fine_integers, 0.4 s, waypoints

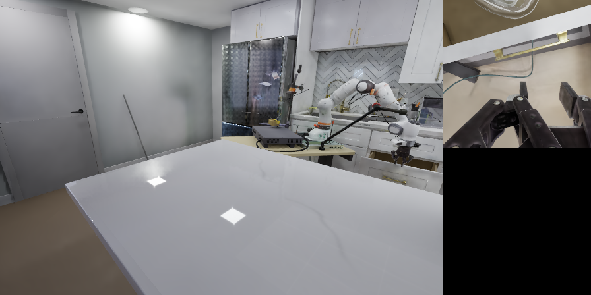R 324 -521 -221, 9 13 -99, 38 -92 -9, 40. Camera -1255 -1826 404, 13 94 -31, 99 -14 0
32381,-52087,-22109,-29666,-5845,-1751,4002

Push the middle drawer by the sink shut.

35599,-51056,-27982,-29120,-6252,-3883,3973
